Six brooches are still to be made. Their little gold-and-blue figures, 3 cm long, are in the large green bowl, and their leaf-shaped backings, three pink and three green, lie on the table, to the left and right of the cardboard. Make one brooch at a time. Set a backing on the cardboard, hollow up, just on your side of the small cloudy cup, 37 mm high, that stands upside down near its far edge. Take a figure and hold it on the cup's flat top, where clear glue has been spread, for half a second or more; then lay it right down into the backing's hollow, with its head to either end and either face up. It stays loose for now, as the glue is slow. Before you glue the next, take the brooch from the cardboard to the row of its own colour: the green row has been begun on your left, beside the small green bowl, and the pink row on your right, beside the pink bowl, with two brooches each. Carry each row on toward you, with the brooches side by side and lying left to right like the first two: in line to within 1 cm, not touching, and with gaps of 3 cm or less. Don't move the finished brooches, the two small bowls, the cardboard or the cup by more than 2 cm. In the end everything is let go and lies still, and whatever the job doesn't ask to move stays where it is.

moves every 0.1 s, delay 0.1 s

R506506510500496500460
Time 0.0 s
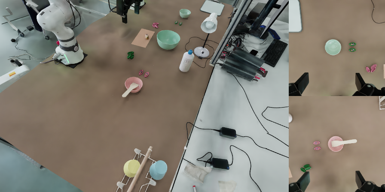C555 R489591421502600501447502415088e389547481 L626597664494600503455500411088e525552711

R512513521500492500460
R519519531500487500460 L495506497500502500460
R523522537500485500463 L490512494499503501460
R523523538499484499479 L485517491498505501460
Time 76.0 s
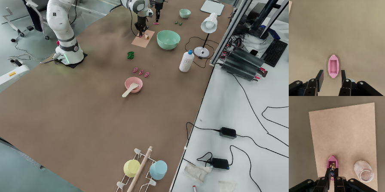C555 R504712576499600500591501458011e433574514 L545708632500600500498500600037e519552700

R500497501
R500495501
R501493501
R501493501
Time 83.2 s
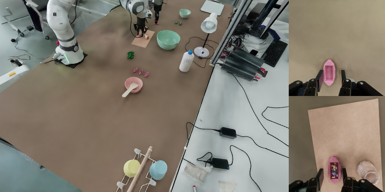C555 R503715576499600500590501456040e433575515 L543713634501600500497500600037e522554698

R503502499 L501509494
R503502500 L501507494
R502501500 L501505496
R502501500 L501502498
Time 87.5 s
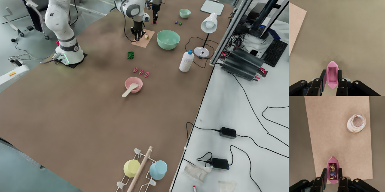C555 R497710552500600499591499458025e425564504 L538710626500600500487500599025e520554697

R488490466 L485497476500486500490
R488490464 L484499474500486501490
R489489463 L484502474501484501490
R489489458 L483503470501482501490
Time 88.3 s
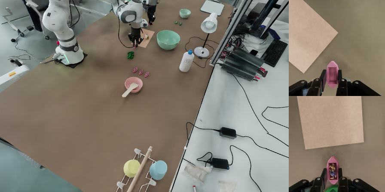C555 R493710529499600499591500458025e420559496 L527707614501600499461501592025e517555692

R492490465 L486506474501486501490
R492490462 L485506473501486501490
R492490461 L485506471501485501490
R492490455 L483505468501483501490
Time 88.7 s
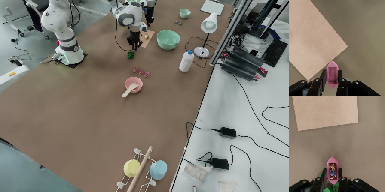C555 R491710518499600500590501457025e418557492 L522707607500600499449501586025e517557688

R493490464 L486505473501486501490
R493490463 L486506472501486501490
R493490461 L486506471501485501490
R492490456 L484506467501483501490
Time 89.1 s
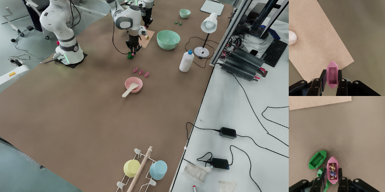C555 R490710506499600500590501457025e416556489 L518707601500600499438501578025e516559685

R494490464 L487506472501486500490
R493490463 L486506471502486501490
R493490462 L486507470502485501490
R493490457 L485506466501483501490
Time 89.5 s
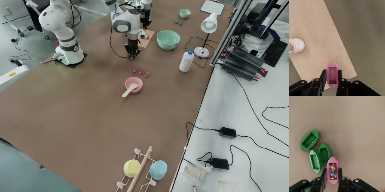C555 R489710494499600500590501457025e414555486 L514707594500600499428501569025e515561680

R494490465 L488507471501486501490
R494491463 L487507470501486501490
R494491464 L487507470502485501490
R494491464501502499490 L487506470502484501490
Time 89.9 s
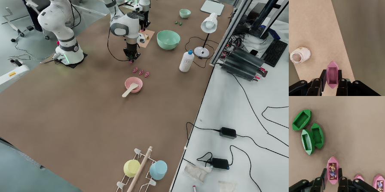C555 R487710483499600500590501457025e413555483 L510707587500600499420501559025e515563676

R494491468 L488506472501486501490
R495496476 L489510476501489501490
R496501484 L491513481501491501490
R497504490 L493515484502492501490
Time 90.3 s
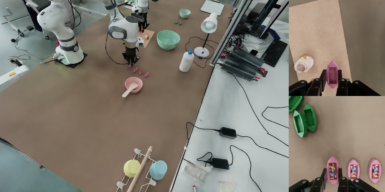C555 R486710473499600500590501457025e412555480 L507708581500600499414501550025e514566673

R498507493 L494514486502493501490
R499508493 L495513487501494501490
R500510495 L496512489501496500490
R501511496 L497513491501496500490
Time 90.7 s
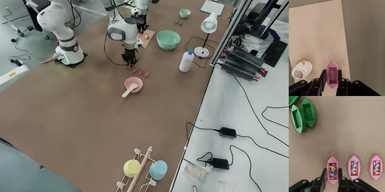C555 R485711471500600500590500456025e412555480 L506710579500600499412500547025e513568670

R501512497 L497514492501497500490
R502511497 L498514493
R502508496 L498511492
R503505496 L499509492
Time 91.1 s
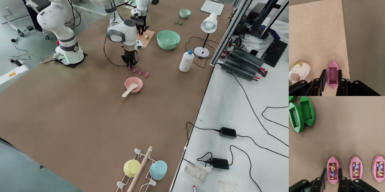C555 R484714471500600501590501455025e414556479 L505713579500600500411500546025e513570668

R503502496 L499507491
R504501496 L498506491
R504501496 L498506492
R504501496 L498506492
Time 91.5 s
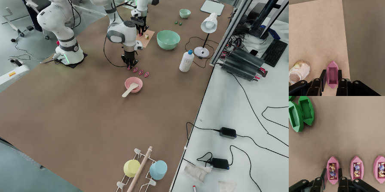C555 R484715471500600501589501455025e415557478 L506713578500600501411499546025e514570668

R504501497 L498506493
R504501499 L498504494
R503501500 L499502497
R503501500
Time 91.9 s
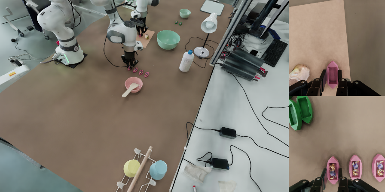C555 R485715470500600500590500456025e415557478 L505715577500600501410500545025e513572666

hold
L501498501
L500498501
L500498501
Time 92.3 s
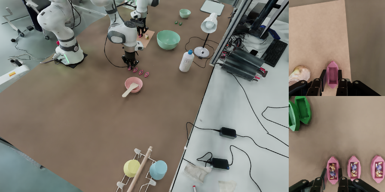C555 R485715470500600500590500456025e416557478 L505715576500600500410500544025e513572666

L500498501
L500498501
L500498501
L500498501
L500498501
L500498502
L500499502
L500499502
L500499502
L500499502
L500499502
R497499501 L500499502
R494499502500502500490 L500499502
R494499502 L500499502
R495499502 L500500502
R495499502 L500500502
R495499502 L500500502
R495499502
R495499502
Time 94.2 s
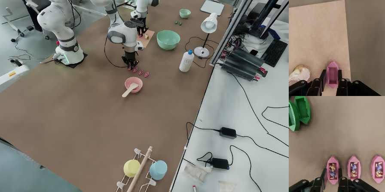C555 R485715470500600500590500456025e416557478 L505715576500600500410500544025e513572666

R495499502
R496498501
R498497501500501500514
R499497501500501499511
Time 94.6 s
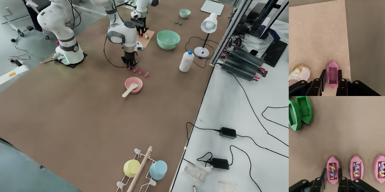C555 R484716471499600501589501455025e416557478 L505714577500600500410500544025e513572666

R499497501500501499511
R500497501
R502484501
R503471502
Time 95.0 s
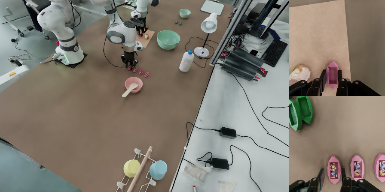C555 R484715471499600500589501454036e415556479 L505714577500600500410500544025e513572666

R512468512499502500495 L500500500500500500514
R519468522499503502495 L500500500500500500512
R526473529499505503495 L500500500500500500512
R533479534499507503500 L500500500500500500507
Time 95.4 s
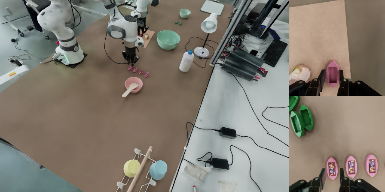C555 R487707473501600499587499452031e410554482 L505714577500600500410500544034e513572666

R538484535499508504500
R539488534499508504500
R532494524499505504500
R533498523499505504500 L500493500
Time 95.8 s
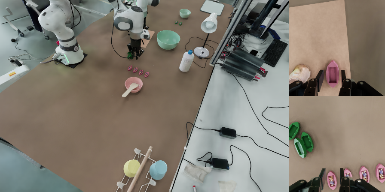C555 R496699484500600498583499444031e409553486 L505714577500600500410500544037e513572666

R536500524499506504500 L500485500
R540501528499507504500 L500478501
R535503523499505504500 L501480502
R537503524498505504500 L509479511
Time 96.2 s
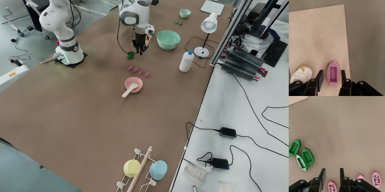C555 R503695491499600497579499439031e412554487 L505711576499600499410500544037e513570668

R538503524498506505500 L517479517
R542501527497507505500 L523478523
R537503521498505504500 L520482521
R538503522497505504500 L523484524
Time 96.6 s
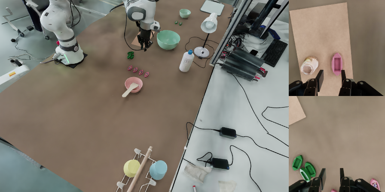C555 R511692500496600497574500433031e416556489 L509705578499600499410500544037e513566672

R539503522497505504500 L524486527
R542501526497507504500 L528487530
R537504521497505504500 L523489524
R538505522497505504500 L524489524
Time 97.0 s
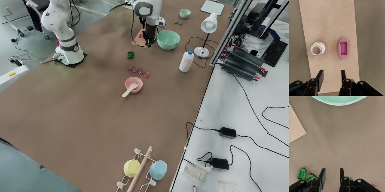C555 R519688507495600496570501428031e422560491 L517702585499600500410500544037e514562678

R539506523497506504500 L525488524
R543505526496507504500 L528487526
R537508520497505504500 L523489521
R537510523496505504500 L524488522
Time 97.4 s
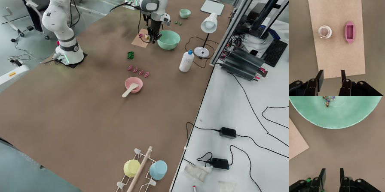C555 R527685516493600495565501424031e427564494 L526699592499600501410499544037e515559684

R538512524496506504500 L525488523
R541512528496508504500 L528487525
R536513522496506503500 L522489519
R537516523496506503500 L524488520
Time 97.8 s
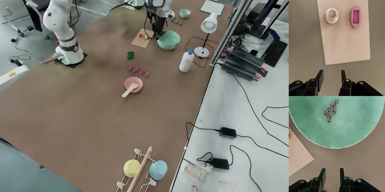C555 R534684525490599495560502420031e434571497 L534697600499600501410499544037e515556689

R537517524496506503500 L525487521
R539517527495507503500 L529486523
R535517520495506503500 L524488519
R535526520495506503500 L526487521
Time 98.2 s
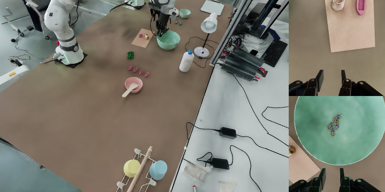C555 R541683535488599495554502416031e441579502 L541694606499600501410499544037e515553694

R535534520496506503500 L528487523
R536540521496506502500 L532486526
R530537513496504502500 L525488520
R523542504497503501500 L522488518
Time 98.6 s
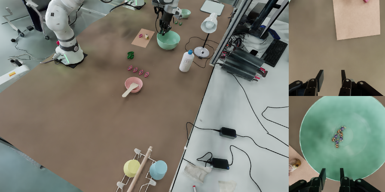C555 R548687544486599494550502413031e447592508 L550692613499600500410499544037e514552698

R517543496497502501500 L518489515
R512542491497501501500 L516490514
R510538490497501501500 L515491513
R509534491497501500500 L514491511
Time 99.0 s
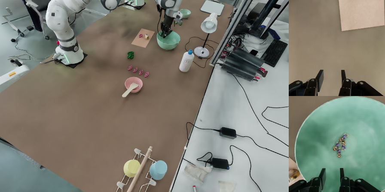C555 R551695546485599494548502413031e451602510 L556690617500600499410500544037e513551701

R509528491497501500500 L509492508
R509526491497500499500 L508493506
R509526491497500499500 L507493506
R509527491497500499500 L507493506
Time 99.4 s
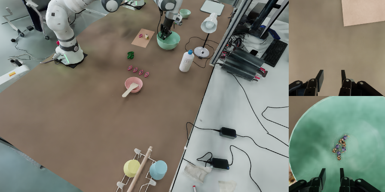C555 R551699546484598494548503412031e452605511 L558689619500600499410500544037e513550702

R509528491497500499500 L508493507
R510529491497500499500 L508493507
R510529491497500498500 L508493506
R510526491497500498500 L506494505
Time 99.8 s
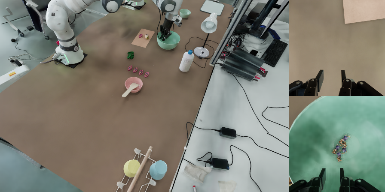C555 R551701546483598494548503412031e452606511 L560688621500600499410500544037e512550703

R510523490497500499500 L504494503
R509520490497500499500 L502495502
R509519490497500499500 L502495501
R508519490497500499500 L502495501
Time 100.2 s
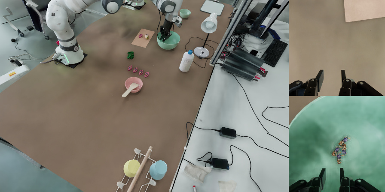C555 R551703547484599494548502412031e452607511 L561688621500600499410500544037e512550703

R508519490497500499500 L502495501
R507517492 L502495501
R506513496 L501496499
R505507499 L500497498
